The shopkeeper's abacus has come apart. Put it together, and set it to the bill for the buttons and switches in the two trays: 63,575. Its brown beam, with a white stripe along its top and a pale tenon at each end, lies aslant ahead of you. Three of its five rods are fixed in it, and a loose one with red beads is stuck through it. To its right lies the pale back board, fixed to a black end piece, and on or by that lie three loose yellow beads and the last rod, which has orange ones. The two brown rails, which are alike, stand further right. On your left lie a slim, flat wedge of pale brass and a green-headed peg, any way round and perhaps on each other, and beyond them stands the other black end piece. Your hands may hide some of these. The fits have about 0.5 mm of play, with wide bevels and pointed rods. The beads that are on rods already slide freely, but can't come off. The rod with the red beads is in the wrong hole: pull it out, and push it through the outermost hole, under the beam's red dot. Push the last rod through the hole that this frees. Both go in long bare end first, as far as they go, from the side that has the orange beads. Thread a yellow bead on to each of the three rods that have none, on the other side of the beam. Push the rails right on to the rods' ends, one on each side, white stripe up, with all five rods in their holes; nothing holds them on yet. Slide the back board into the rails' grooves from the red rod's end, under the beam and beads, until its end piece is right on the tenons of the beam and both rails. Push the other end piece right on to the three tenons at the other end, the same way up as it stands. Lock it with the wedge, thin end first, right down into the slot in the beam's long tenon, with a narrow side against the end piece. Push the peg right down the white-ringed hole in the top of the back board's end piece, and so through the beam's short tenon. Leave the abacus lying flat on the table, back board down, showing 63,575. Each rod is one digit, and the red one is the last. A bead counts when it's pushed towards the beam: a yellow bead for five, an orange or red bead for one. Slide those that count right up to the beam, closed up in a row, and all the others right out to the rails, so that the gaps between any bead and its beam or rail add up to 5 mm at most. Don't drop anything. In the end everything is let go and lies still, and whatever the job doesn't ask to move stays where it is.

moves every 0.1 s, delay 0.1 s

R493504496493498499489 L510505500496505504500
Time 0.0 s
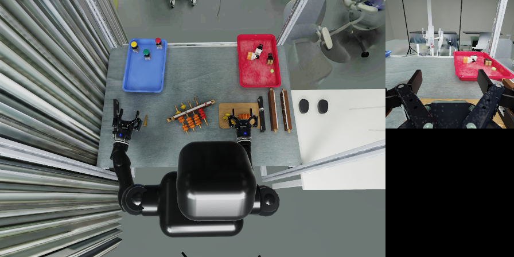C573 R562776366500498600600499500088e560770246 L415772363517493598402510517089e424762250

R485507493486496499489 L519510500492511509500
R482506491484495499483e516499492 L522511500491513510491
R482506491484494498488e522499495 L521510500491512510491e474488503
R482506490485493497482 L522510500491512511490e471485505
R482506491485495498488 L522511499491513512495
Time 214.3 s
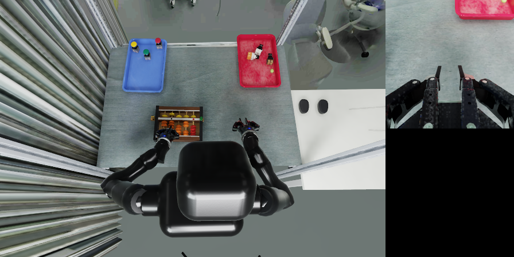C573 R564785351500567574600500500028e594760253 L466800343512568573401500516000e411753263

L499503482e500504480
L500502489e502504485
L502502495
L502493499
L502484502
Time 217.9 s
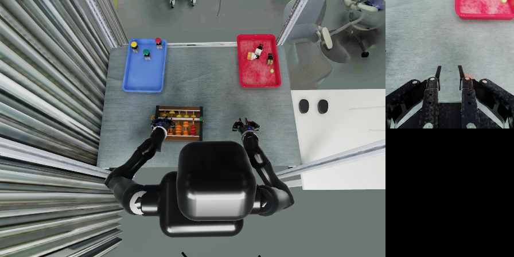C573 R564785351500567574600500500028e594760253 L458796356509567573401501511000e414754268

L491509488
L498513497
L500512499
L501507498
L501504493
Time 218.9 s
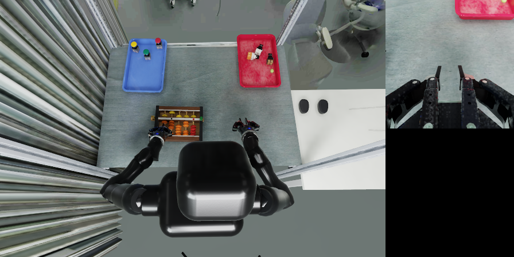C573 R564785351500567574600500500028e594760253 L456800348508567573400501510000e410754259

L501493499
L501484502
L487474509
L472468513501499501500
L463469513501497501514
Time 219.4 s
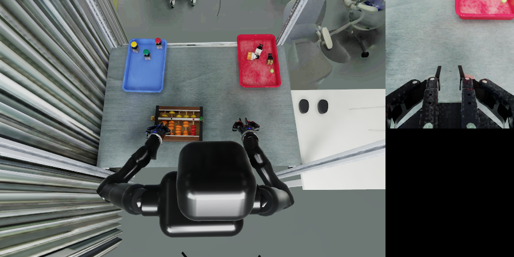C573 R564785351500567574600500500028e594760253 L450791350507569572400501509000e406750260

L464473511502497500508
L463485506502497501540
L465496502501496501539
L469502499500496500527
L482502499500498500509
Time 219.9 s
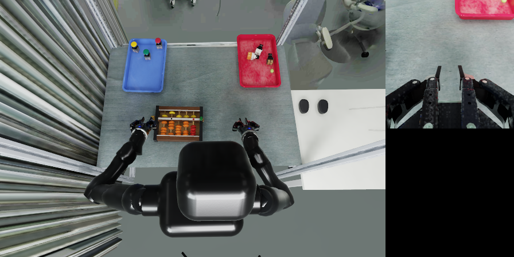C573 R564785351500567574600500500028e594760253 L434784353503567574400501504043e398743259

L485502498499499501540
L485502499500498500540
L484502500500498500528e498499493
L488503499500499500509
L490502499
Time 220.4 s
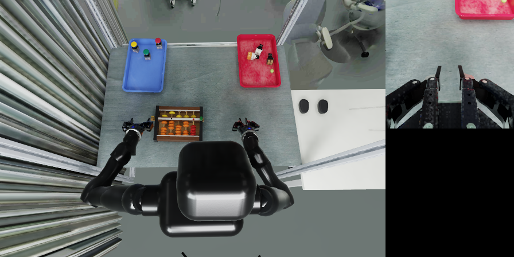C573 R564785351500567574600500500028e594760253 L426784353501566575400501501088e396741255

L491502499500499500500
L491501499
L492502499499498500500
L492502499
L493501500
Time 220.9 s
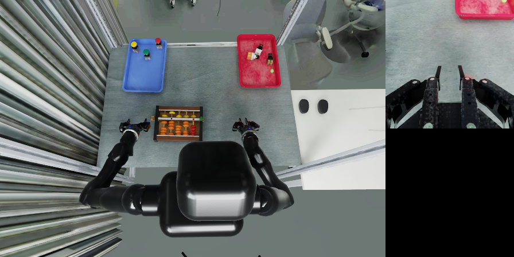C573 R564785351500567574600500500028e594760253 L423784352500567574400501499088e395740254

L496501500
hold
hold
hold
hold
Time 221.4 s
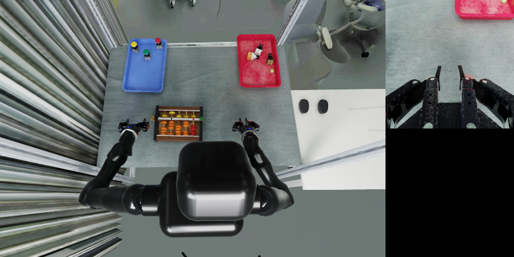C573 R564785351500567574600500500028e594760253 L422784352499567574400501499088e395740254

hold
hold
hold
hold
hold
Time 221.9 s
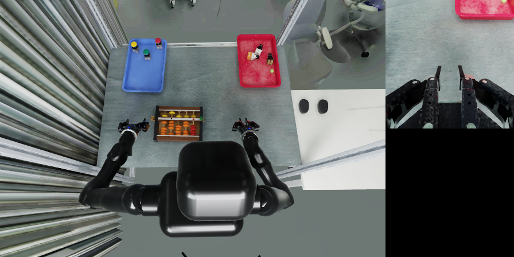C573 R564785351500567574600500500028e594760253 L422785352499567574400501499088e395740254

hold
hold
hold
hold
hold
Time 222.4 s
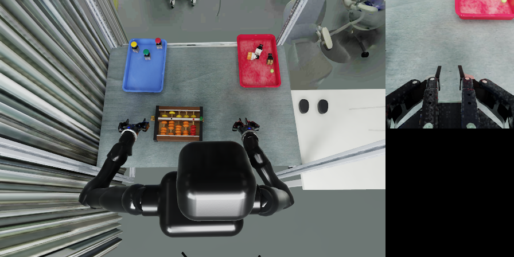C573 R564785351500567574600500500029e594760253 L421785352499567574400501499088e395740254

done
